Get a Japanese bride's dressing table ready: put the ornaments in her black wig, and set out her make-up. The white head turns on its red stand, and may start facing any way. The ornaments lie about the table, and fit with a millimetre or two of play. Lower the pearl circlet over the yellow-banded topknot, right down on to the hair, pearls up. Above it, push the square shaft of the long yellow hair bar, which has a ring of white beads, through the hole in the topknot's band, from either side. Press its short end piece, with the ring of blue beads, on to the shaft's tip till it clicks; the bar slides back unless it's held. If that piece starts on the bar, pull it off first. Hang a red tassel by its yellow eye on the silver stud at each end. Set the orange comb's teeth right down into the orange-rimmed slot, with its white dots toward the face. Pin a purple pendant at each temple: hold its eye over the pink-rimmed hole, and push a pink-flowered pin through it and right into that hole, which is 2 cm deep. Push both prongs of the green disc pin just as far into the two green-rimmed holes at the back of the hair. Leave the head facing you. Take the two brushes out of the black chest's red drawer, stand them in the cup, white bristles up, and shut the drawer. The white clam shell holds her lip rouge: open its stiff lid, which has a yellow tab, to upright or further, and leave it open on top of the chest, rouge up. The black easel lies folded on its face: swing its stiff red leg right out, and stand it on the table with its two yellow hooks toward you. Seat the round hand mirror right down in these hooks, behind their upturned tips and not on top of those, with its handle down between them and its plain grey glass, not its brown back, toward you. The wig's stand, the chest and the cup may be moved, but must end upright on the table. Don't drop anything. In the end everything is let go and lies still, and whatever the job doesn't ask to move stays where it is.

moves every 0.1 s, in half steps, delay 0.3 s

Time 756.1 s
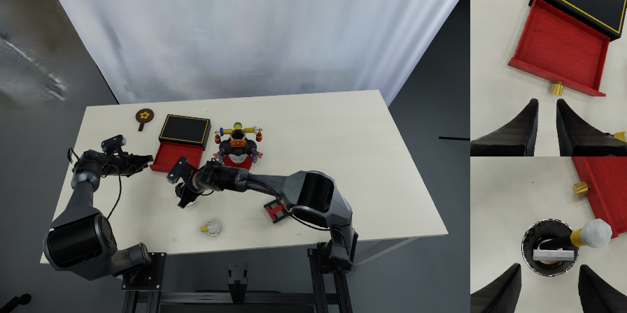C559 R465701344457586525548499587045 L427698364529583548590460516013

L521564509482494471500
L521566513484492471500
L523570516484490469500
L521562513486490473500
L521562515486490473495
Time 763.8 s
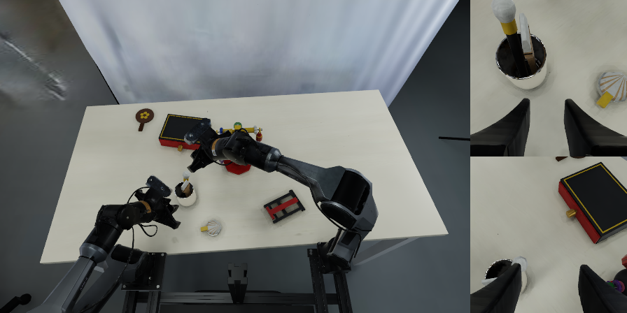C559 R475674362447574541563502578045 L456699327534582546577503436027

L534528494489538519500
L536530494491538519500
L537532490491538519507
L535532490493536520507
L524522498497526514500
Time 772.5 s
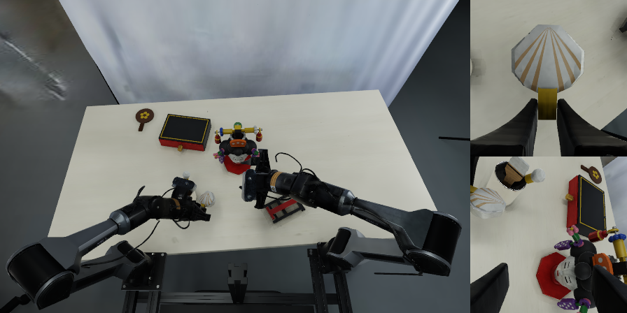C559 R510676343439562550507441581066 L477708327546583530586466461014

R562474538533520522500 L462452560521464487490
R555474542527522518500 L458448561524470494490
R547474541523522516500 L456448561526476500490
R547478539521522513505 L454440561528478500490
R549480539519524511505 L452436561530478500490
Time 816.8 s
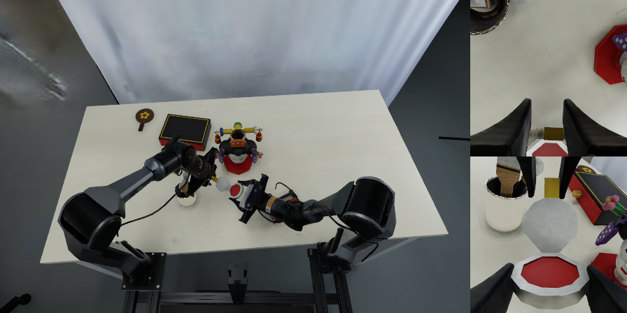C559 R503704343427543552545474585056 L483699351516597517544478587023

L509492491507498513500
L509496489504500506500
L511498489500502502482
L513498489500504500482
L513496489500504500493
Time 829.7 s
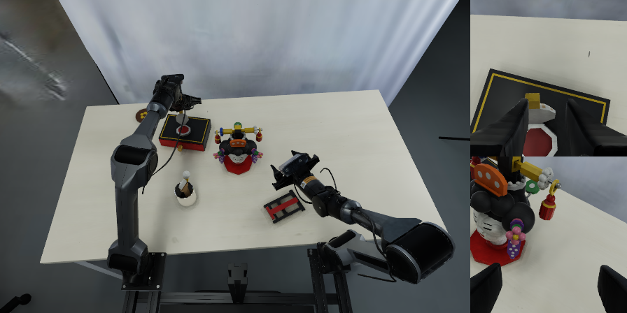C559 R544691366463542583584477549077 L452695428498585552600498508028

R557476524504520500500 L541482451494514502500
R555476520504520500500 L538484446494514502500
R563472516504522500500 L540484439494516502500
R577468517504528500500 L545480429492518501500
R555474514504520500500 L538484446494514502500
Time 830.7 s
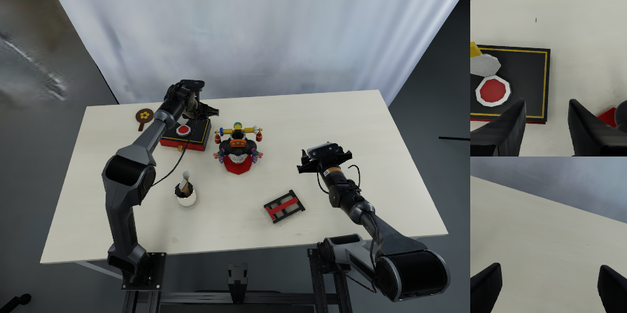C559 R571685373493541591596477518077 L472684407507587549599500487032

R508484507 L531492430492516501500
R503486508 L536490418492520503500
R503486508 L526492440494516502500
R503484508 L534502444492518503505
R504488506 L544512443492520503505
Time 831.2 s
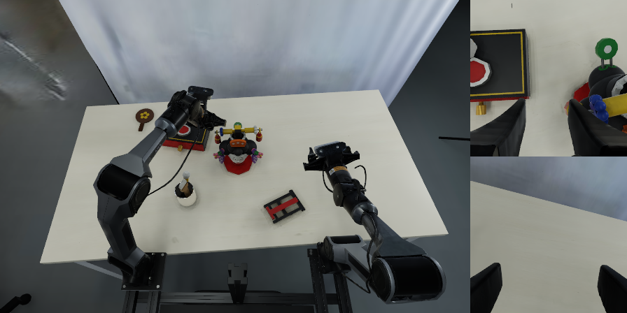C559 R576684373498541591597477512077 L479681395511588547597500477032

R502494504 L550518437490522505500
L558526442490524505500
L564530448490524505500
L568536450487524507500
L546534465489518507500
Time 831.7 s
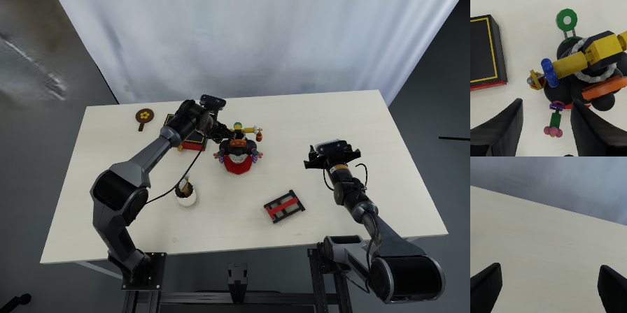C559 R576682374499540592597477512077 L489681384516589543593501464037

L544536465489518507500
L551534461489520507500
L563536454489522507500
L549528463490518505500
L545530461490518505500
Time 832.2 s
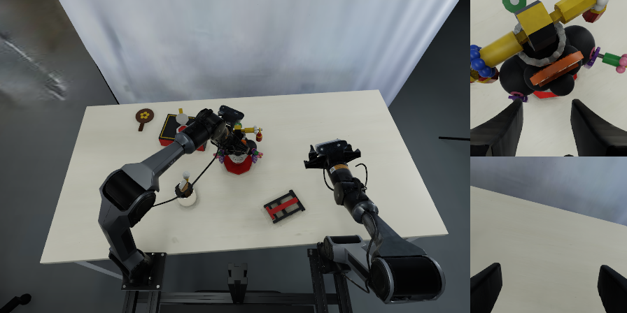C559 R576682374499540592597477511077 L501688376519592535586502450037

L549532455490520505500
L556538448489522507500
L543530457491518507500
L541530455491518507500
L544532449491520507500
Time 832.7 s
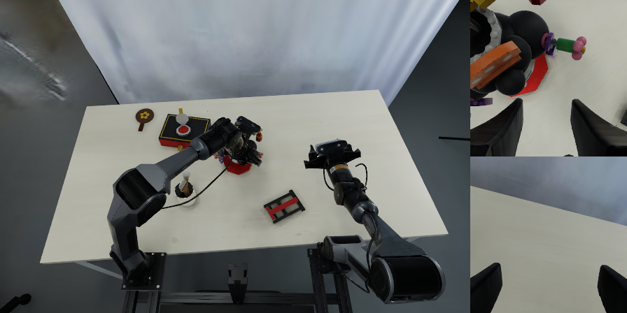C559 R576682374499540592597477511077 L512693368520594529580502439037

L550536441491522507500
L537528454491516507500
L535528452491518507505
L538532446491520507505
L543538435491522509500
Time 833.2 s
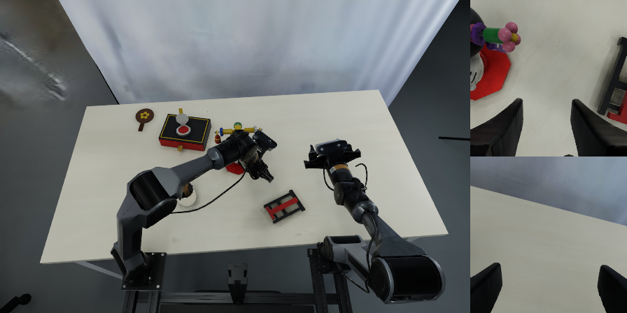C559 R576682374499540592597477511077 L522699359520595523571502429037

L532530448491518507500
L530530446491518507500
L528530446493518508500
L528530446493518508500
L526528448493516508500
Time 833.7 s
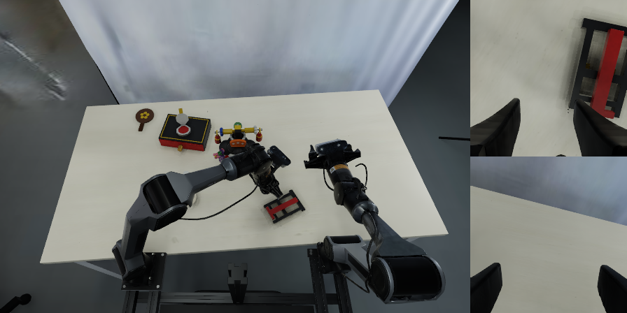C559 R576682374499540592597477512077 L530705348519597517561502421041

L516518465494512506500
L510514473494510506500
L508514474496508506500
L508514474496508506500
L506514474496508506500
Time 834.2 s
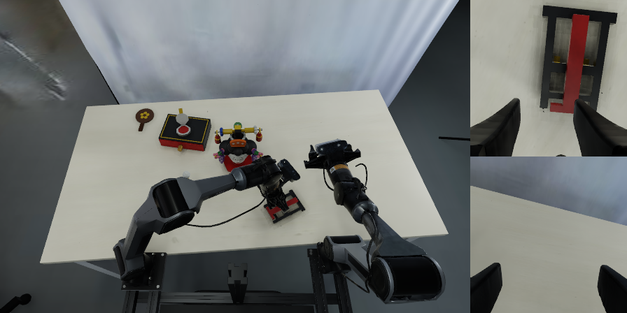C559 R576682374499540592597477512077 L535710340518598513553501415041

L505512478496506506500
L503512480496506506500
L503512480496506506500
L503512480496506506500
L501508484496506504500
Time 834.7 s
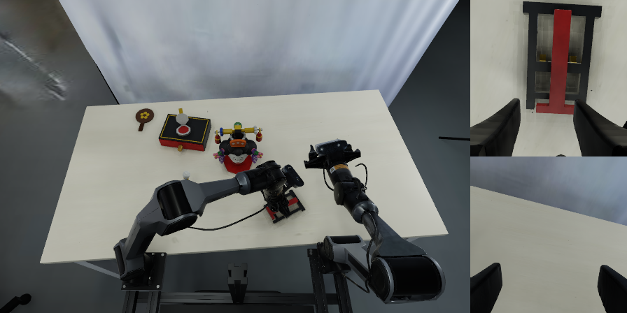C559 R576682374499540592597477512077 L537712336517598511549501413041

L499506488496504504500
L497504492
L496504494
L496504494
L496504494
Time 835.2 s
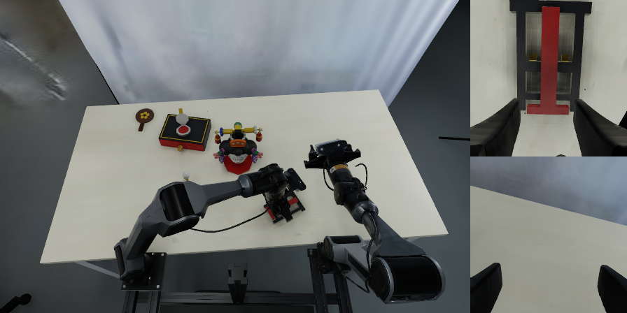C559 R576682374499540592597477512077 L538713334516598510547501412041

L496504496
L498502498
hold
hold
hold
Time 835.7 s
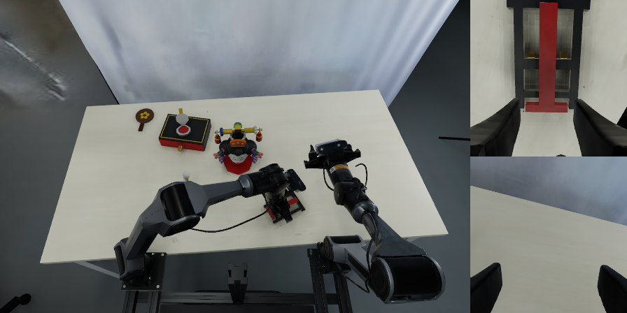C559 R576682374499540592597477512077 L538713333515599508546501411041

L502516502
L506530502
L510546505500500500495
L512556507502500498495
L512554507
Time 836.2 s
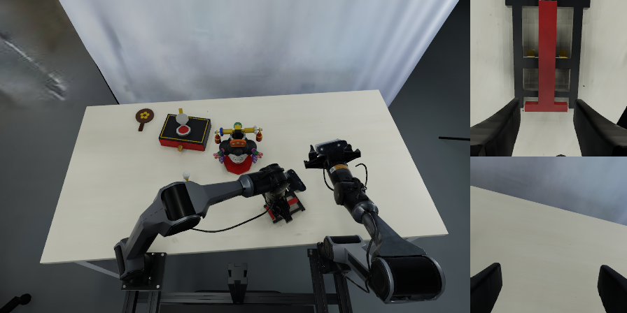C559 R576682374499540592597477512077 L538714333514599508546501411041

L508550505
L506538502
L504532502
L502520500
L502512500
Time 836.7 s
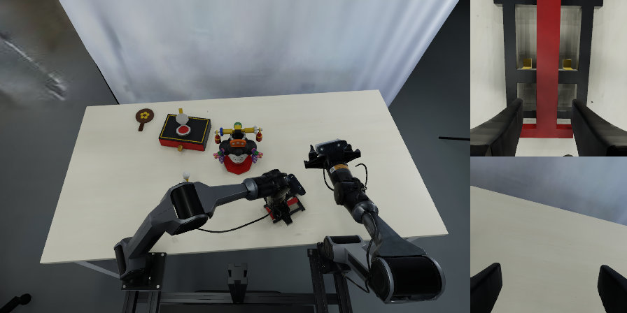C559 R576682374499540592597477512077 L540724334514599508546501411037

L500508500
L500506500
L500506500500500500491
L500506500500500500491
L500504500
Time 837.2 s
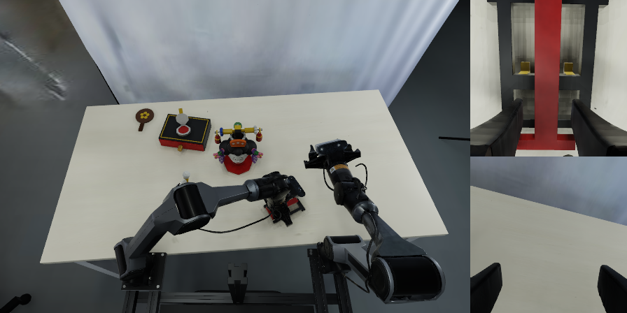C559 R576682374499540592597477512077 L540726334514599508546501411037

hold
hold
hold
L498502500500500500479
L498500500500500500479
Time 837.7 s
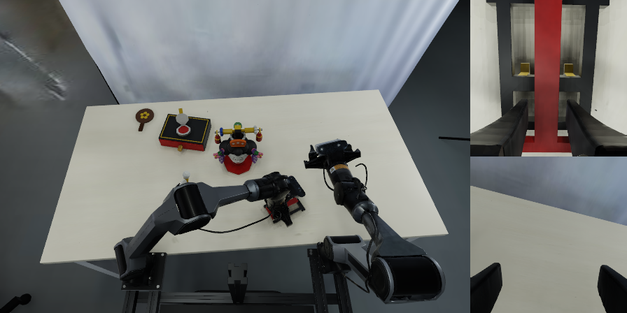C559 R576682374499540592597477512077 L540727334515599508546501411029

L500500500500500500491
L500500500500500500491
L500500500500500500491
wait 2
L498470502
L498440502
L496444502
L502452504
L506466506
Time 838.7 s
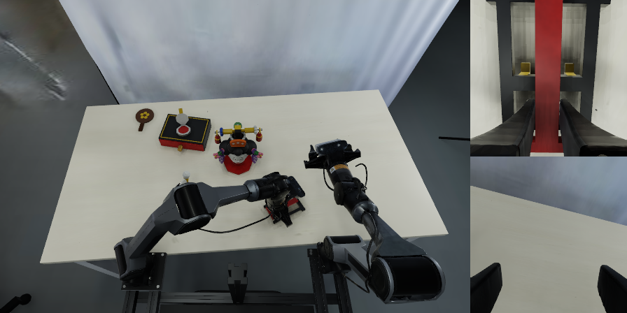C559 R576682374499540592597477512077 L540726334514599508546501411018

L505474508
L505476508
L506476506
L504480506
L502486504
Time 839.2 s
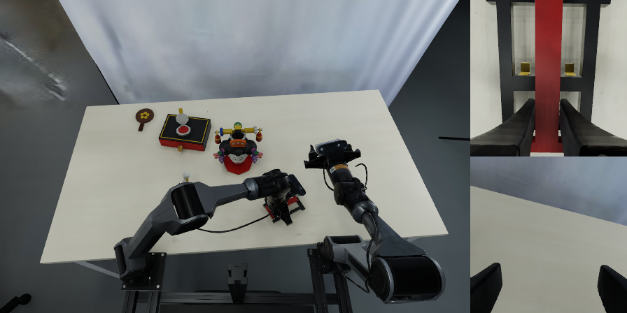C559 R576682374499540592597477512077 L539722334513599507546501411018

L500494502
hold
hold
hold
L497496518509500493490
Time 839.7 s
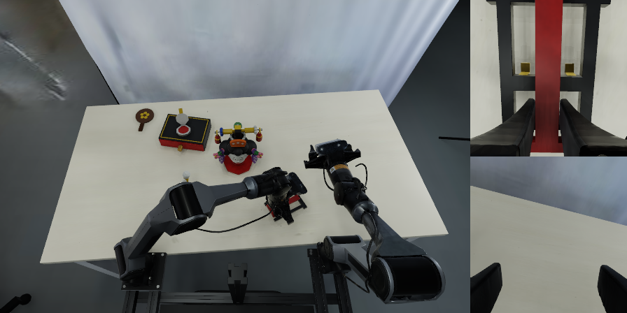C559 R576682374499540592597477512077 L540720334514599508546501411018

L494490536517502487490
L490484553527506480490
L485480567536508476490
L483474567540512473490
L484470561542516471490
L485464549540520471490
L485462539540522471490
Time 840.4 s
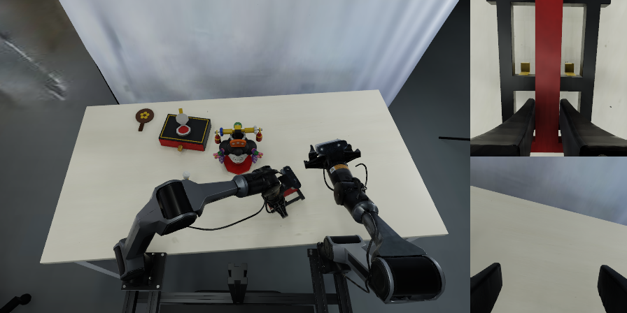C559 R576682374499540592597477512077 L537716342525594521544508411018

R493486510504496494500 L484458525538524469490
R485470519511490487500 L485456513536526468490
R474450530519482479500 L484456497532528468490
R465438536524478476500 L483454483530530468490
R455432537526472472500 L480456467528534468490
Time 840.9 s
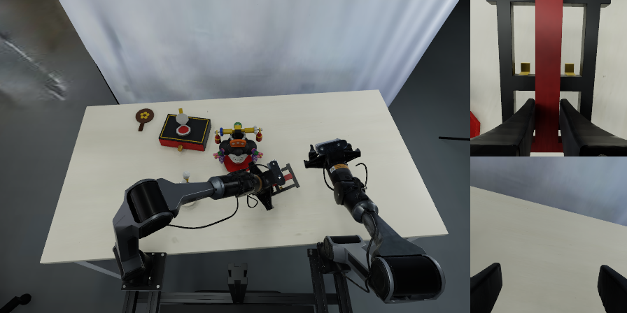C559 R576680375498538592596475512077 L532708351549577540534526410018

R449432537528472472500 L479456454526536468490
R444434532528470474506 L478456440522536467490
R440436528528468474506 L477456428520536465490
R457456517519478481500 L486470445512526475490
R453460513517478481500 L487462453516524475490
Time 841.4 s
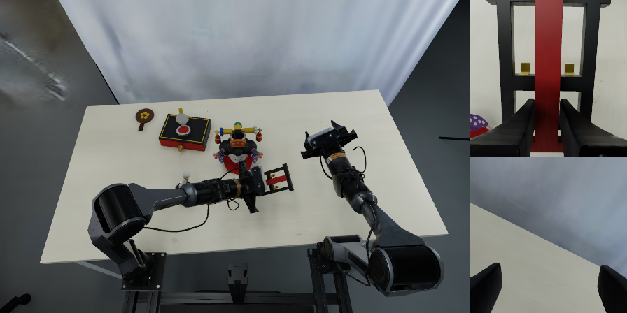C559 R570669382489525596588457521078 L527700346569559541522536410018

R447458514519476481500 L483448457518524473490
R439452512522472477500 L482430471524520470490
R435452510524470478500 L485416485528516470490
R448464504519476483500 L490428495522510475490
R448470502517476485505 L488430501524506478490
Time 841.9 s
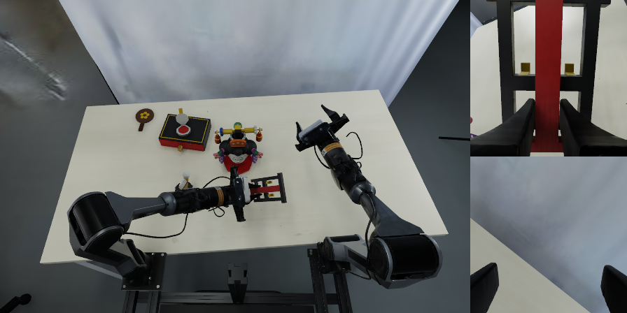C559 R561659387475513596576441528082 L522691337585541534514545412018

R444470500517474483505 L484428505526506478490
R450474499515476485500 L486436503523504480490
R446474494515474485500 L483436515527504482490
R442476492515474485500 L480438527529502484490
R448480492513476487500 L482446527527502488490
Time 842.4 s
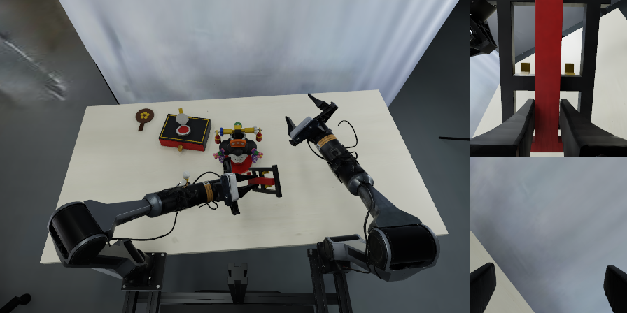C559 R550652389460505591562428531087 L519675339591520536518558421018

R449482490513476487500 L482446535529500490490
R447484488513474485500 L479442547533498490490
R449486488511476487500 L481448545533500492490
R449488485511474487505 L475450548532498494490
R447490482513472485505 L470456552532498496490
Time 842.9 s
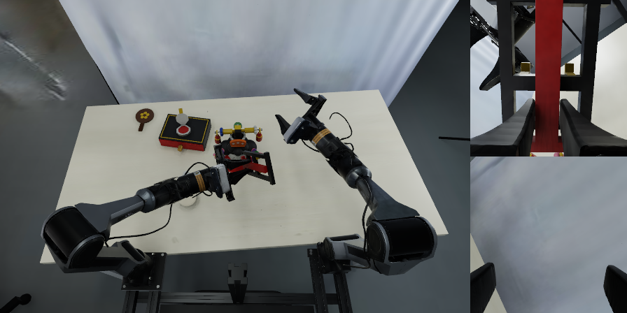C559 R540648388444501583546418533087 L514663348591505540524573436018

R451492483511474487500 L473464546530498498490
R451494481511474487500 L469468548530498500490
R449496477511472485500 L464472552530496502490
R453498479509474487500 L467476548528498504490
R455502477509474487500 L464488554522496505490
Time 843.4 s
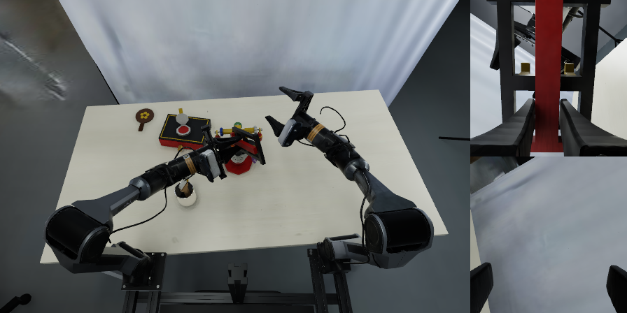C559 R531646386432501573533411532091 L507654359589495544527585455018

R458504475507474484500 L464502560518496507490
R460506475507476484500 L464510562515496509490
R462508473507476486505 L464522564509496511490
R464510473507476486505 L464530564505496510490
R466510474507476486500 L468534558501496510490
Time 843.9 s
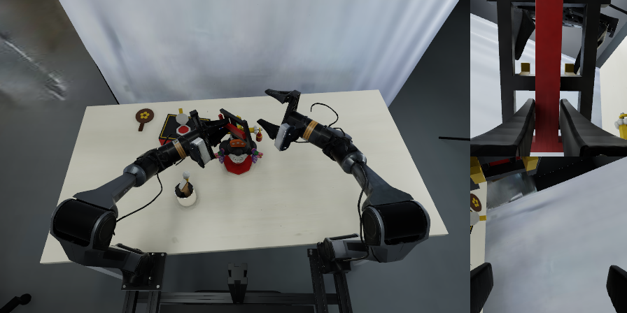C559 R523646382420505560517406530092 L498650371587491548524593473018

R473508480505482490500 L477528543500498506490
R477508480503482490500 L482524535500500504490
R477510480503482490500 L484524529498500504490
R479510481503482490500 L484522527
R481510481503486492500 L489520521498502502490
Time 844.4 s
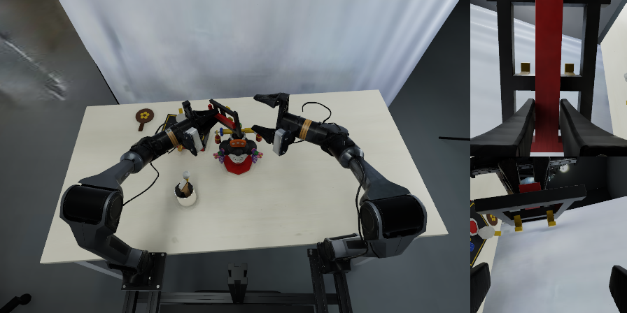C559 R517648378412511546502404526096 L490655384585497553516596479018

R483508483500488494500 L491518517
R487506487500492496500 L495514512
R487506487500490496500 L500510504
R487506487500490494500 L504506500
R485508485501488492500 L506506498
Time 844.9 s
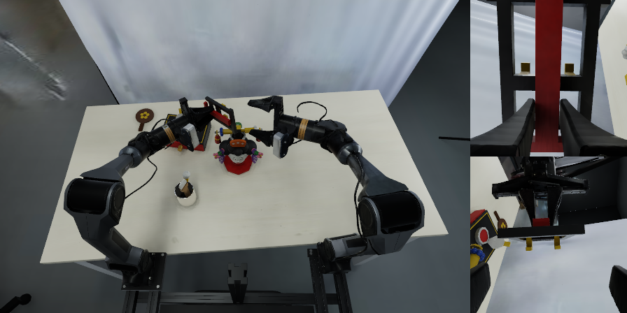C559 R514650375409515538494403524096 L486658389584500555513597480018

R485508485501488492500 L506506498
R489506489500492496500 L506506496
R491504491 L506506496
R494500496 L504504498
R494500496
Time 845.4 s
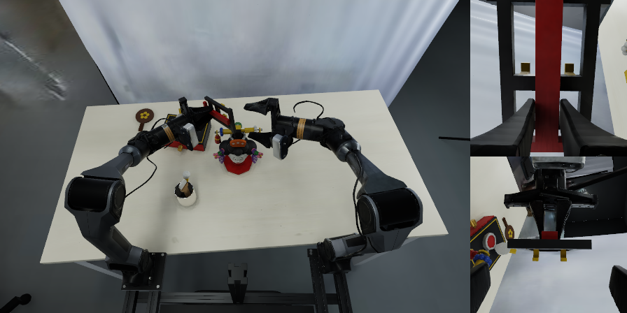C559 R512651373407520531487403522096 L486658390584500554513597479018

R494500496
R494500496
R496500498
hold
hold
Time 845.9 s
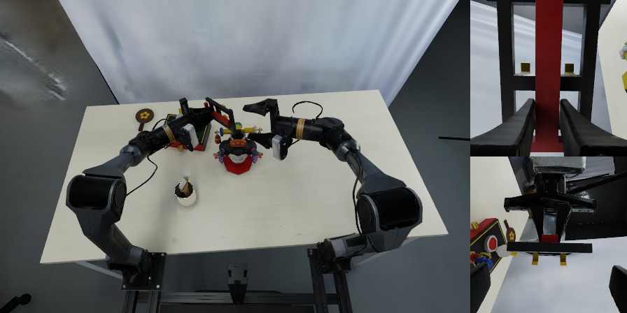C559 R512651372407520531486403522096 L487659389585499553514597479018

hold
R481502507
R467506510
R463506516
R477502516
R483500517
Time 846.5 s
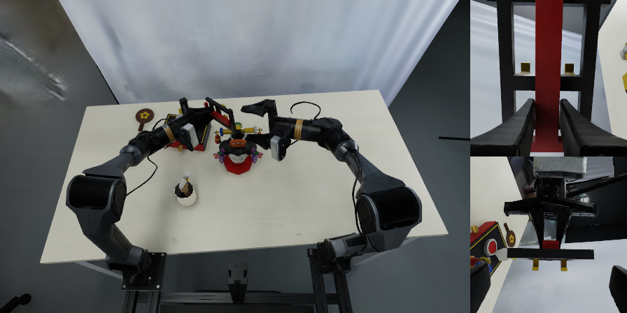C559 R509652371406520529486404523096 L487659389585499553515596478018

R483500515
R481500515
R485498513
R487498513
R487498513
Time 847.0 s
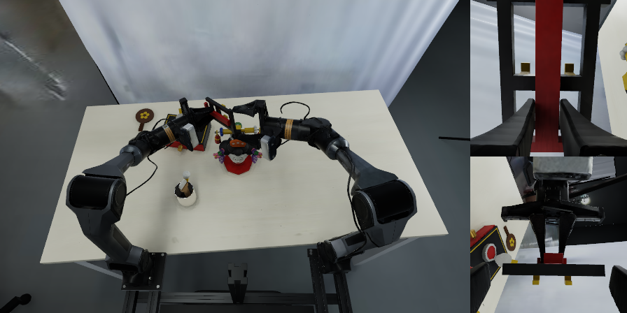C559 R504653373406520529486404523096 L487659389585499553515596478018

R485500515
R487500515
R493498512
R497496510
R499494508
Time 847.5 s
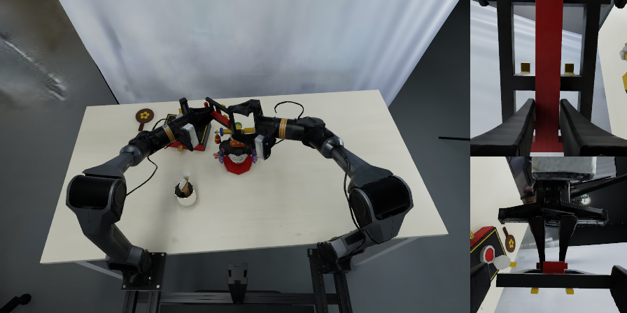C559 R501654374407520529486404523096 L487659389585499553515596478018

R501496508
R501496508
R501496508
R502496506
R502498504
hold
R500500500500500500479
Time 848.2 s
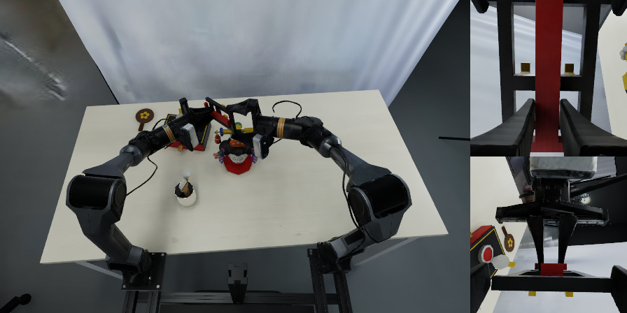C559 R500654375407520530486404522096 L487659389585499553515596478018

R500500500500500500479
R500500500500500500488
R500500500500500500488
R500500500500500500488
hold
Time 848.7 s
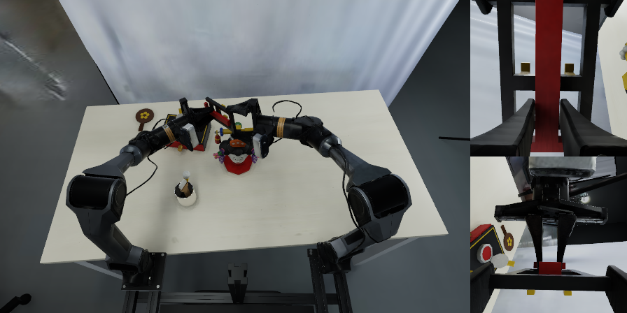C559 R500654375407520530486403522088 L487659389585499553514597478018

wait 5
L495500492498492502490
L489500483498486504490
L480500475496476506490
L474500466493470508490
R506502504 L475500460493466508490
R507502509 L477498456493466508490
R509502513 L481500455494470506490
R511504515500506498490 L487500457496478506490
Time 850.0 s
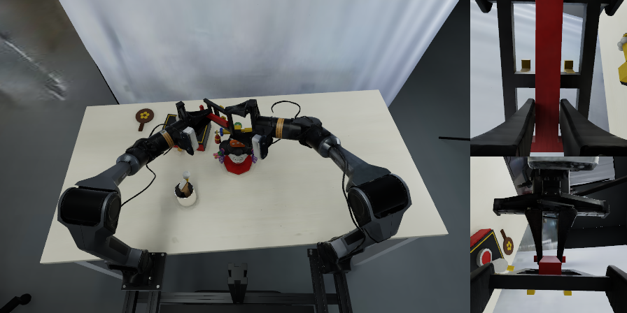C559 R499653373406519528487403522088 L483658386577503563514597478018

R513504519500508498490 L493500459496484504490
R514504523500510498490 L496498464498490502490
R516506525500512496490 L500498466
R518506529502512496490 L504498466
R520506531502514496490 L506498464500502500490
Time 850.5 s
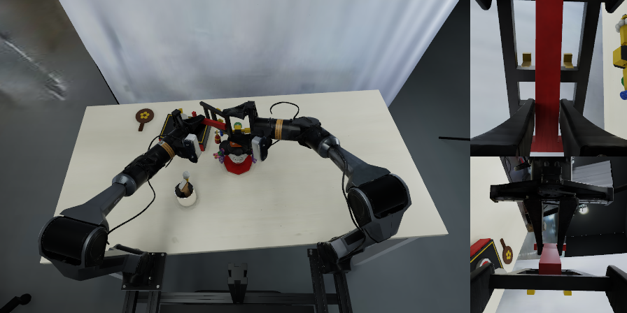C559 R497653371405518523487403522088 L479657380563509577514597478018

R522506534502514496490 L508496466
R523506538502516496490 L510498467
R523506540502518496490 L512498467
R523508542502518494490 L514498471
R525508544502518494490 L514498473500506498490
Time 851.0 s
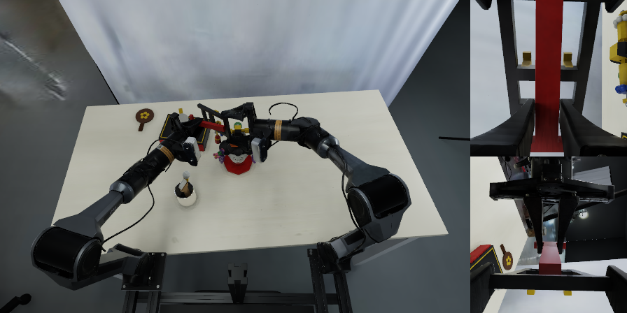C559 R496652369404518521487403523088 L478657377560510580514596478018

R525508544502520494490 L516498475502506498490
R525506544502520496490 L516498475502508498490
R525506544504518496490 L516498477502508498490
R525506544504518494490 L516496477502508498490
R525506542504518494490 L516496477502508498490
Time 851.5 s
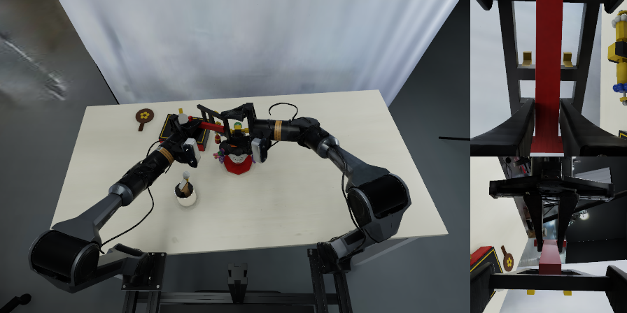C559 R496653368404518520486404523088 L478657376559510580514596477018

R525506542504518496490 L516496477502508498490
R523506542502518496490 L516496473502508498490
R523506542504518496490 L514494469502508498490
R523506542504518496490 L515494463502508500490
R525506542504518494490 L515494459502508498490
R525506544504520494490 L517494461502508498490
R525508546504520494490 L517494461502510498490
R525508546504520494490 L519492459502510498490
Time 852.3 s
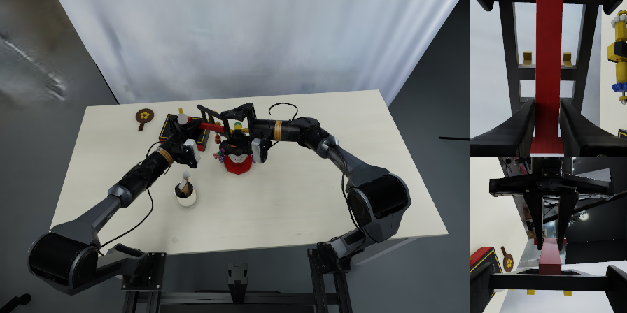C559 R496653368404518520487404523088 L477657375558510581514596477018

R527508546504520494490 L519492461502510498490
R527506548504520494490 L500500500500500500490
R525506548504520494490 L500500500
R525506546504520494490 L504498498
R525506544504518496490 L504498498
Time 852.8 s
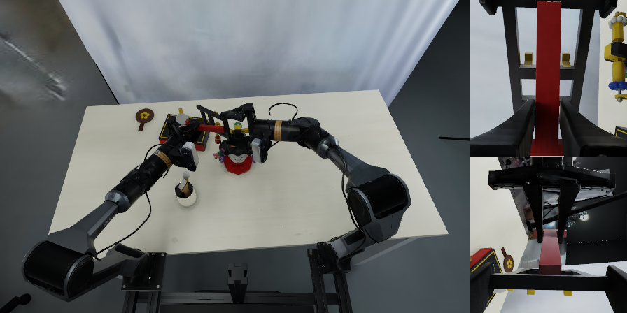C559 R496653368404518519487404523088 L477657373558511581514596477018

R525506544504518496490 L504498498
R523506542504518496490 L506498498
R523506540504518494490 L506498498
R523506540504518494490 L508500501
R523506538504516496490 L508500501
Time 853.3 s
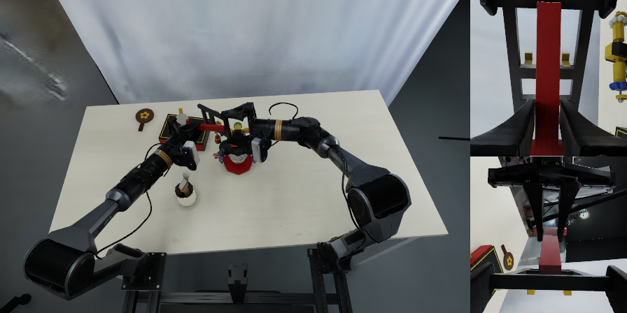C559 R496653369404518521487404523088 L477657374558511581514596477018

R522506536504516496490 L508498499
R522506534504514496490 L508498499
R520506533504514496490 L508498499
R520506531502514496490 L508498499
R518506529502512496490 L506498496
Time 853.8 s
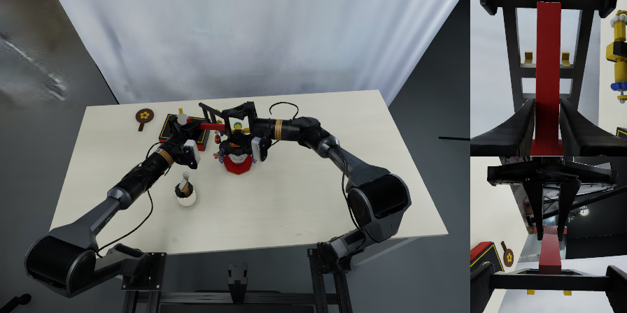C559 R497653370404519523487404523088 L477657375558511581514596477018

R516506527502512496490 L506498494
R516504527502512496490 L506498494
R516506527502512496490 L506498494
R516504527502512496490 L505496488
R516504525502510496490 L505496484
R516504525502510496490 L505496478
R516504525502510496490 L504494474
R516504525502510496490 L504494472
R516506527502512496490 L504494470
